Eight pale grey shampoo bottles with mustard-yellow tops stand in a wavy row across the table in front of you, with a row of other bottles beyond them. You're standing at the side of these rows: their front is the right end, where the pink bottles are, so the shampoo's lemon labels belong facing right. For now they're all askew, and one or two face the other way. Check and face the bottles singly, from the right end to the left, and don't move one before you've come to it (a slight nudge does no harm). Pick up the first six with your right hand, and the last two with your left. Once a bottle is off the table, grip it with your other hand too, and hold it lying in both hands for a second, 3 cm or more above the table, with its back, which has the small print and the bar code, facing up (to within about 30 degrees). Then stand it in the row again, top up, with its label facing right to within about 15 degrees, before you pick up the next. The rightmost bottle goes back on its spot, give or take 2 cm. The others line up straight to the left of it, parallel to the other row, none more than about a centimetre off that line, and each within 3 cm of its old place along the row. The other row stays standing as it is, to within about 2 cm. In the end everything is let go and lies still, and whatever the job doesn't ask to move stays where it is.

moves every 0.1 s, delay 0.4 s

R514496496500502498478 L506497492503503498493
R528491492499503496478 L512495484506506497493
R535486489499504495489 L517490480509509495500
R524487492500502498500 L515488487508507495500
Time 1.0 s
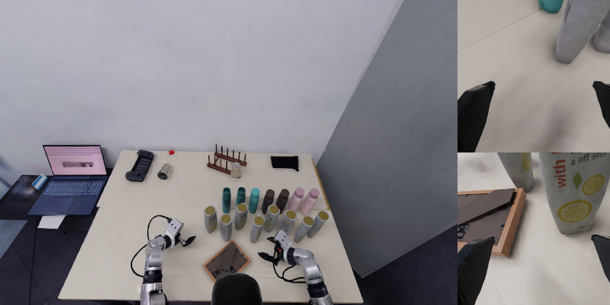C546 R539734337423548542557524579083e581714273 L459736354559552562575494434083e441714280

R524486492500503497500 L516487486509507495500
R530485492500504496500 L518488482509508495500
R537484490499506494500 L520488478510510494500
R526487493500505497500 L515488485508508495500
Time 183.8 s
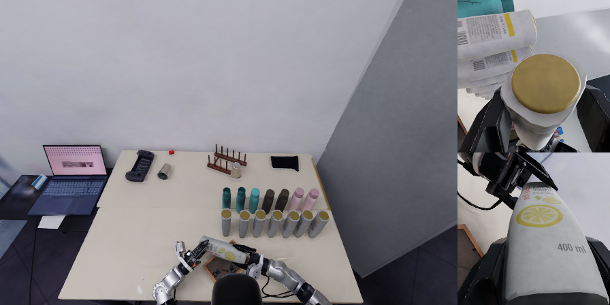C546 R504716323405503532518423561051e581713276 L485712333569473568489404473061e461732264

R501496501 L500504500
R500497500515500495490 L500507501499499501519
R500499500528500490490 L500509501499499501519
R500500500537500486490 L500510501499500501510e498500498
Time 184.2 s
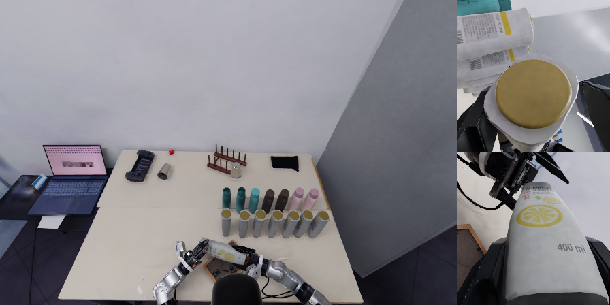C546 R504715323405502533519423561051e581713276 L485712333569474568490404473063e461732264

R501501501546500483490 L499507501
R500500501553501481490 L500504501
R500501501558501479490 L501501501
R500500502560501479490 L500501502
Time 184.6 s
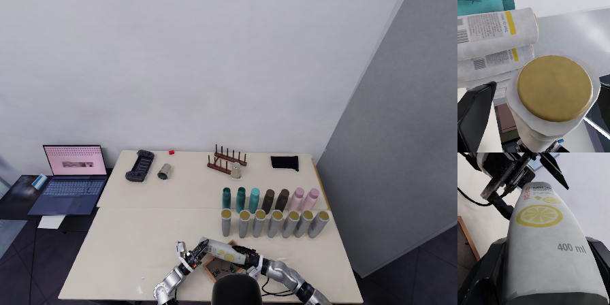C546 R504714323405502533512408538051e581713276 L485714333569475568490404474082e461732264

R501498502560501479490 L500500502
R502498504561502480490 L501500502500499500500
R502496504561502480490 L501500502
R501494504562501481490 L501500502
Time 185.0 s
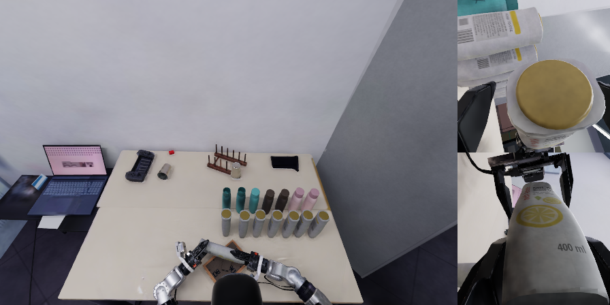C546 R504715321405502531489404473051e581713276 L485715334569475568491404475082e461732264

R500493503541501488490
R499492501521501497490
R499491500507501503490
R500491501504501503490
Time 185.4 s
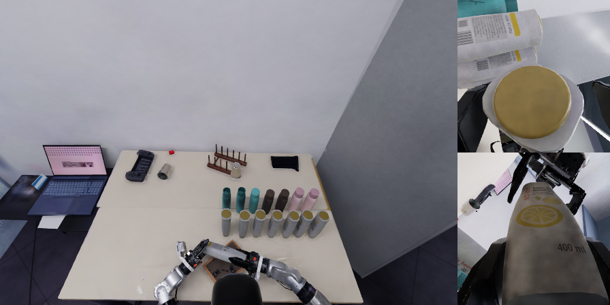C546 R504717322405504532470451418051e582713276 L485715334568475569490404475082e461732264

R500492502504501503490
R500492502503501503490
R501493502503501502490
R501497502
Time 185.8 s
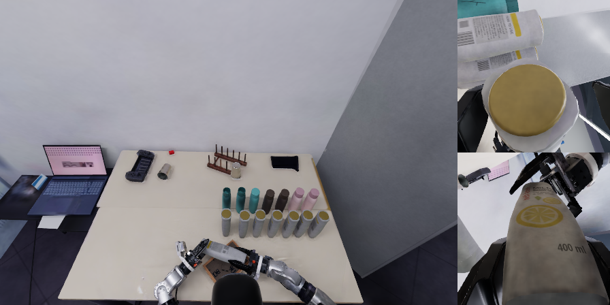C546 R504717322405504532469465412051e583710277 L485715334568475569491404475082e461732264

R500498501
hold
hold
hold
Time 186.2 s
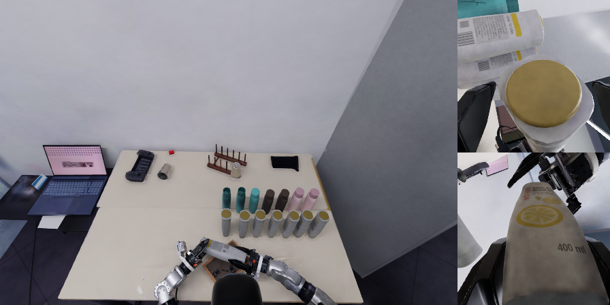C546 R504715322405502532469467411051e583710277 L485715334568475569491404475082e461732264

L499500500500501499487
L498501500499501499487
L498501500499501499460
Re502496502 L498500500500500499460
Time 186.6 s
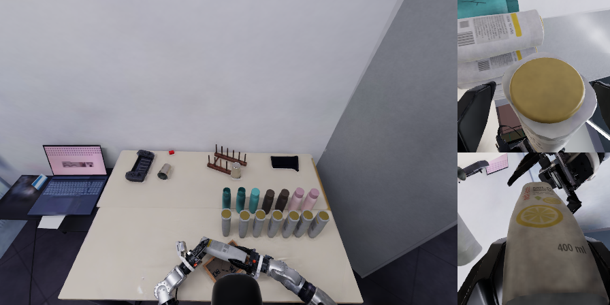C546 R504715322405501532469467411051e583710277 L485715334568475569491404475082e461732264

Re502496502 L499499500500500499460
L499500500500500499473
L499500500500500499473
L499500500500500500473
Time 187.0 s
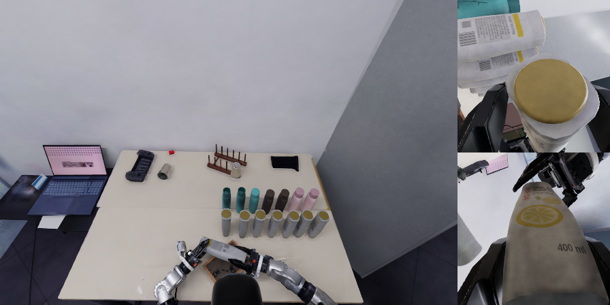C546 R504715322405501533469467411051e583710277 L485715335568475569490404475043e461732264

hold
hold
hold
hold
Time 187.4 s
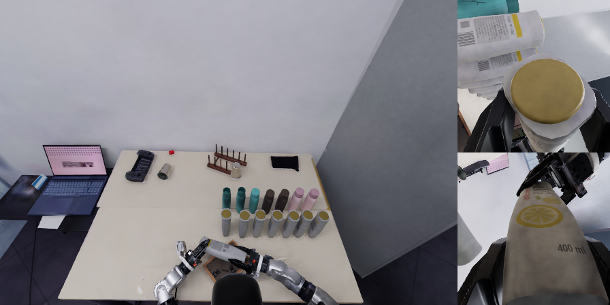C546 R504715322406501533469468411051e583709277 L485715335568475568490404475043e461732264

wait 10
L500500500500500500522
L500500500500500500522
L501500499500501500517
L503500498
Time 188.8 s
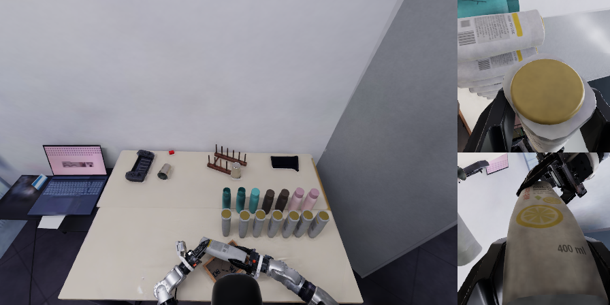C546 R504715322405501533469467411051e583709278 L485715334569475568490404475043e461732264

L502500498
L502500499
hold
R500501500480501506490 L501500500500500499519
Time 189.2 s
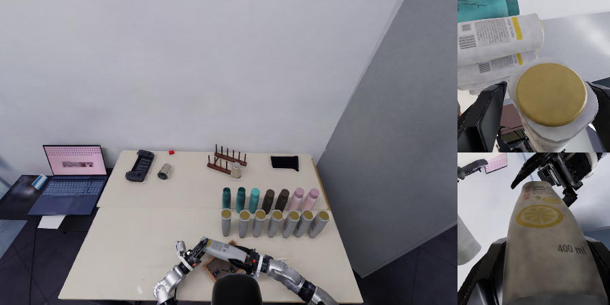C546 R504714322405500532469467411051e583709278 L484715335568475569490404475063e461732264

R500501500461501514490 L501500500500500499519
R500499499447500519490 L500499500500500500510
R499497499444499521490
R500498499443499521490 L500499501
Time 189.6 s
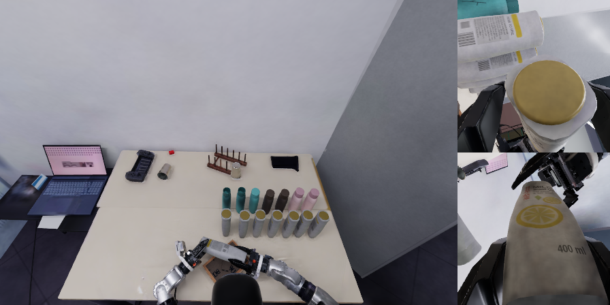C546 R504715322406501533469462413051e583709278 L485715334569475568490404475072e461732264

R500498499443499522490
R500497498444499523490
R499496498444499523490 L500499501
R498497496443499523490
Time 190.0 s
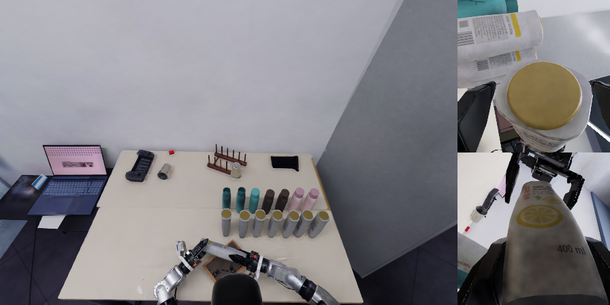C546 R504715323406503534482412456051e583708278 L485715334569475568489404475082e461732265

R498496496443498523490 L500498501
R498495496443499524490
R499495497443499524490
R499494496444499524490 L500498500
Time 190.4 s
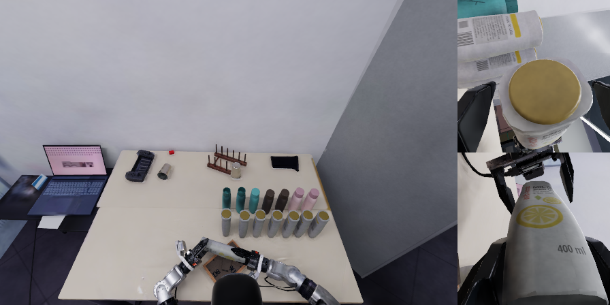C546 R505716324406504535504402522051e583709278 L485715335569475568489404475082e461732265

R498492494444498525490
R498492495464499518490
R498492496484499511490
R498492496498498505490
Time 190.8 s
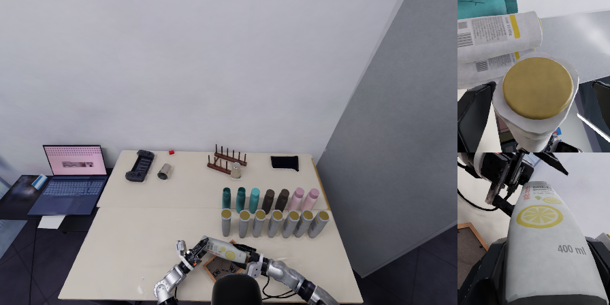C546 R505717324406505534525443578051e583709278 L485714335569475568489404475082e461732265

R498492496501498504490
R498492496501498504490
R498491497502499504490
R498492497502499504490
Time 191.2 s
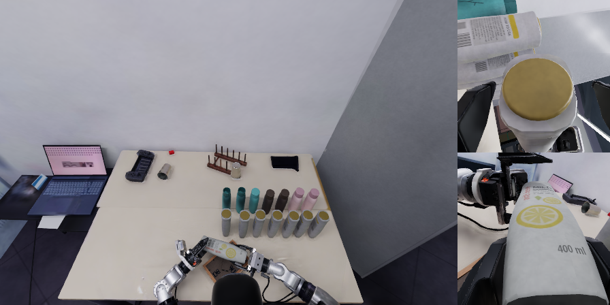C546 R505717324406506534531474591051e583709278 L485714335569475568489404475082e461732265

R499494498
R500497499
hold
hold
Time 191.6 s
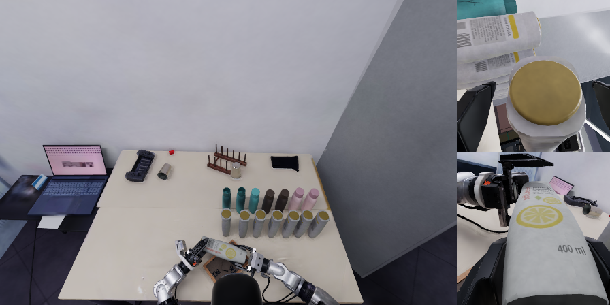C546 R504716323406503533531474591051e583709278 L485714335569475568490404475082e461732265

hold
hold
hold
L499497499500499501479
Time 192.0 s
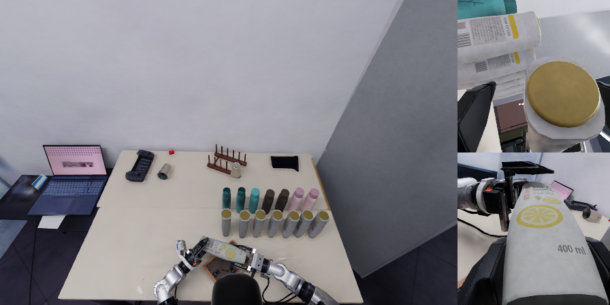C546 R504715323405502533531474591051e583709277 L485714335569475568490404475082e461732265

L499494497500499502479
L499494497500499501460
L498498498500499500460
L498499499500500499466
L499500499500500500479
L499500500500500499480
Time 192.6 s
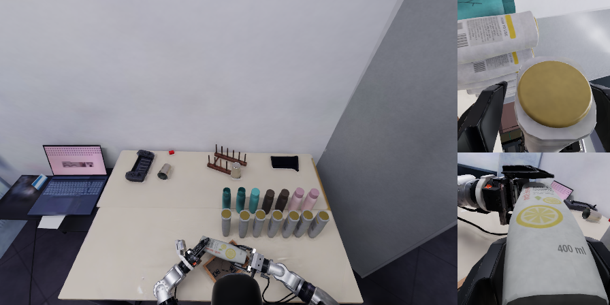C546 R504715323405502533531474591051e583709277 L485713335569476569492404475049e461732265

L499500500500500499480
R500500501500500500525
R500500501500500500525
R500502501499500499520
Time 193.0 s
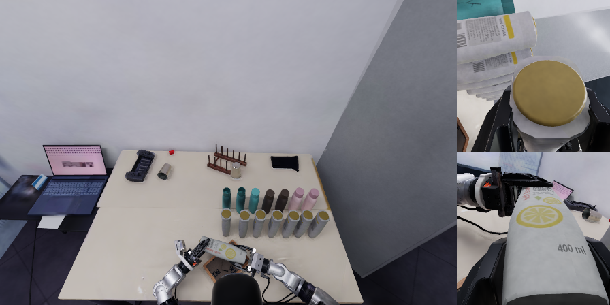C546 R504715323405502533531474591051e583709277 L485712334569476569492404474036e461732265

R500507500497500497500 L499497500
R500507500498500498500 L499497500
R500504499 L500498500
R500503500
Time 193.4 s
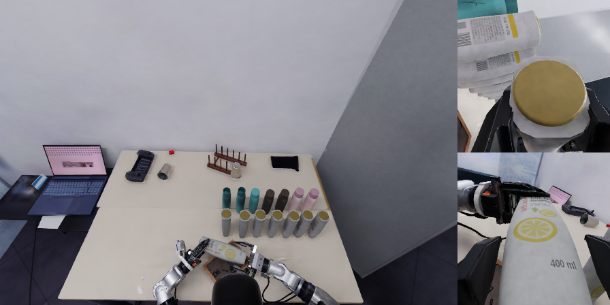C546 R504713323405499532531473591074e583709278 L485713334569477569492403476036e461732265

R515503495
R529503490
R527498491
R527493492 L500498502502499505490
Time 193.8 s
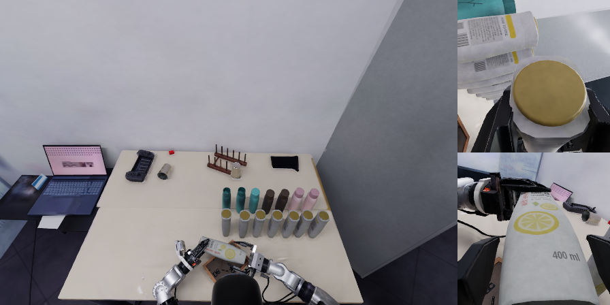C546 R504714323405500532531474591074e584708276 L484713334569476569491404475036e461732265

R532494490 L499497504505497509490
R539496489 L498497506506496512490
R527494493 L497498505504497509490e494498502
R520495496 L497496506504496513490
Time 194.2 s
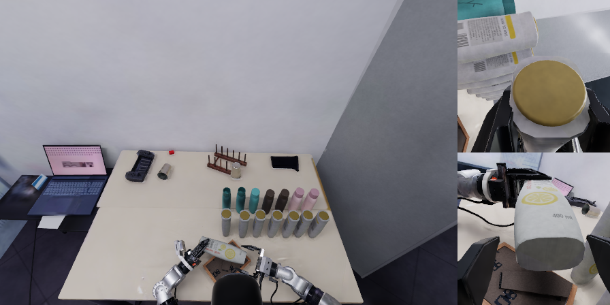C546 R513716319405502532530474592074e588703271 L484713334569476569492404474036e461732265

R518499496 L496493509506495517490
R514501497 L496492511506494521490
R507499500 L494491512505493522490
R503499501 L493491513504493522490
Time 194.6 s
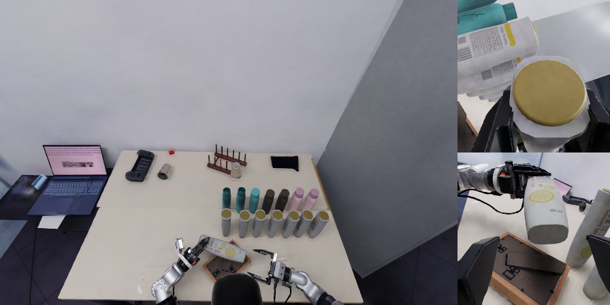C546 R524715316405501532530474592074e591698266 L483711336569481570506405468036e459731267

R503500501 L492490513504493522490
R502500501 L491491514504492522490
R502500501 L490492514504492522490
L490493515503492522490
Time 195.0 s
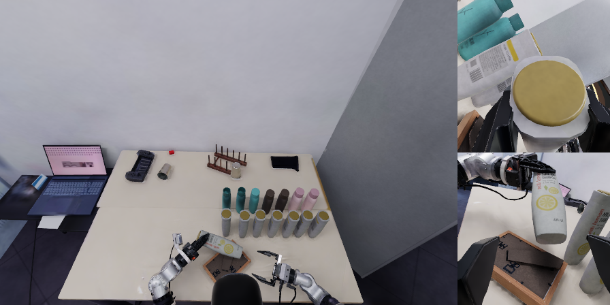C546 R527715315405501532531474591074e591697265 L482708340568495573533413463036e455729271

L489494515502491522490
L490496515500491522490
L490497515500491523490
L492498516499491522490
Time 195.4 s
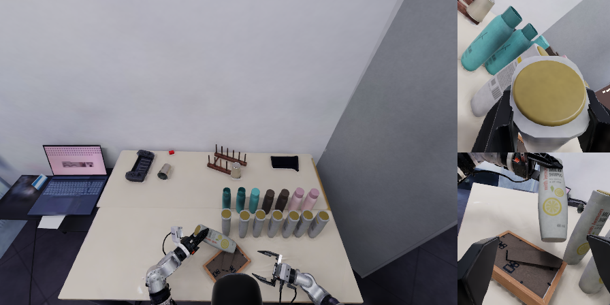C546 R527715315405501532531474591074e591697265 L480705344563509577558428462036e450724276

L493499516499490522490
L495501519499488521490
L496503521499487521490
L498505523500485520490
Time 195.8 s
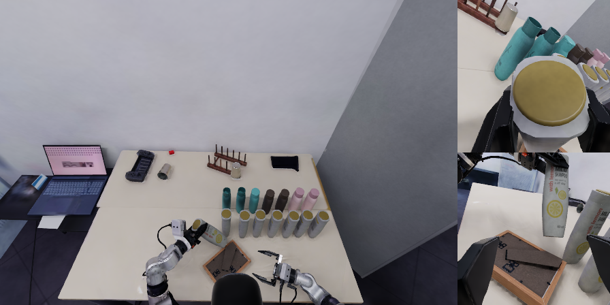C546 R527715315405501532531474591074e591697264 L478703349551525582579448467036e447719282

L497507523500483519490
L495505517500487513490
L494503515500488512490
L494502515500487511490
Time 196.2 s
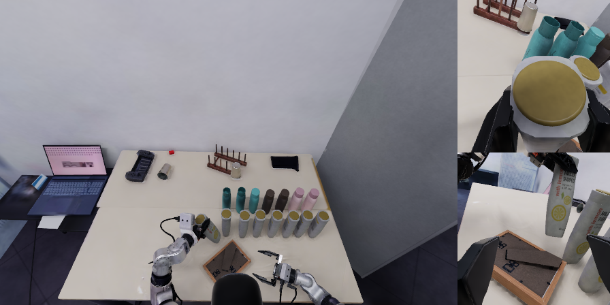C546 R527715315405501532531474591074e591697264 L479704354536536586592470474036e448714288

L496501515501488511490
L493500511501489508490
L492499510501490507490
L493498510501490507490
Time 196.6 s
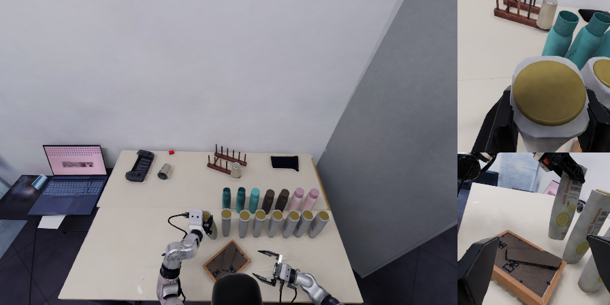C546 R527715315405501532531474591074e591697264 L482707359522542588597484484036e452713293

L494498511501490508490
L493498510502489508490
L492498509502490507490
L491496507502492505490
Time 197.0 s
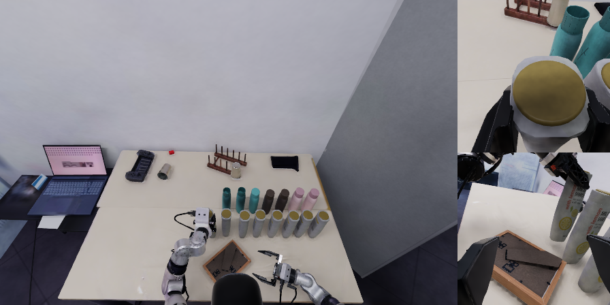C546 R527715315405501532531474591074e591697264 L483709361513544589599492489036e455712296

L490494506502493503490
L490493505503494502490
L490492505503495501490
L490492504503495501490
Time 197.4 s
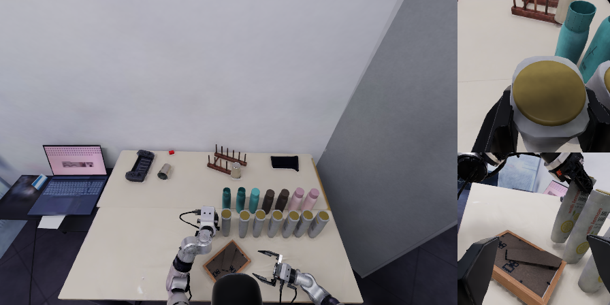C546 R527715315405501532531474591074e591697264 L484710363505546589600499494036e458712297

L490492504502495501490
L491493503502495501490
L495496502501497500490
L498499501
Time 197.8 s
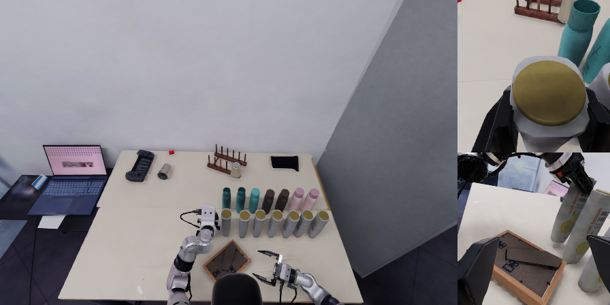C546 R527715315405501532531474591074e591697264 L484710363504546589600500495036e458711298

hold
hold
hold
hold
